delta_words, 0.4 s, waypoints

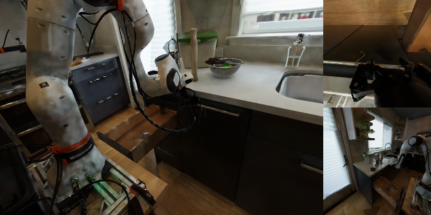R 95 468 791, 33 91 25, -74 9 66, 85. Camera 370, -6 50 86, 99 13 0

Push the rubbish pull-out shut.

R left 16 up 24 near 10 tipaway 0
